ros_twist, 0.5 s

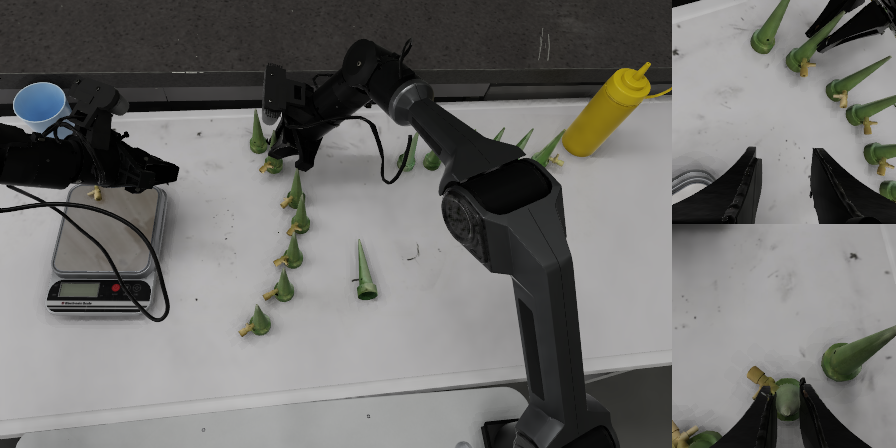R 461 4 63, 3 58 -81, 100 -6 0, 13. L 384 161 127, 32 -64 -70, -59 -71 39, 28. Camera 2 5 718, 44 -11 -89, -8 -99 9

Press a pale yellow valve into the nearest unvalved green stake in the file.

right_twist: {linear: {x: -0.002, y: 0.000, z: 0.000}, angular: {x: 0.00, y: 0.00, z: 0.00}}
right_gripper: {position: 0.000}
left_twist: {linear: {x: -0.001, y: 0.000, z: 0.002}, angular: {x: 0.00, y: 0.00, z: 0.00}}
left_gripper: {position: 0.029}
